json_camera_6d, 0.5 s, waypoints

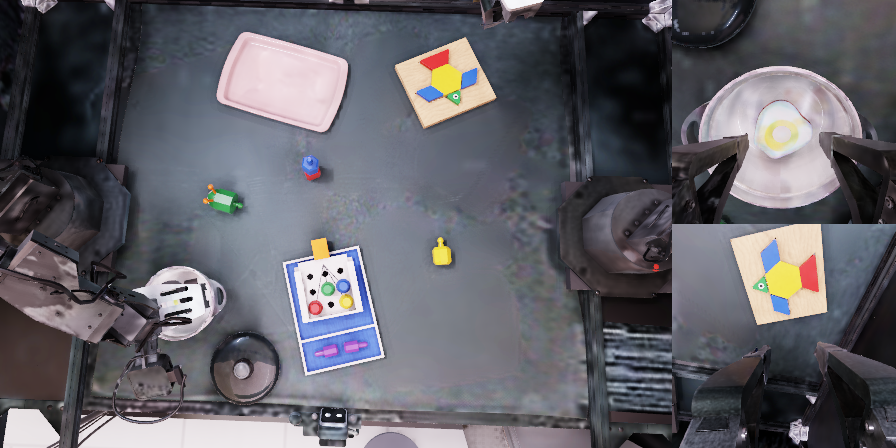R 203 -295 557, 1 15 99, -23 -96 15, 33. L -254 124 654, -1 15 99, -97 22 -4, 60. Camera 708, 0 -15 -99
{"right": {"position": [0.203, -0.295, 0.557], "rotation": [-0.973, 0.229, -0.029, -0.231, -0.962, 0.146], "gripper": 0.033}, "left": {"position": [-0.254, 0.124, 0.654], "rotation": [0.228, 0.963, -0.143, -0.973, 0.224, -0.045], "gripper": 0.060}}

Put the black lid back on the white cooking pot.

{"right": {"position": [0.203, -0.295, 0.557], "rotation": [-0.973, 0.229, -0.029, -0.231, -0.962, 0.145], "gripper": 0.033}, "left": {"position": [-0.223, 0.147, 0.597], "rotation": [0.228, 0.965, -0.132, -0.974, 0.224, -0.045], "gripper": 0.055}}
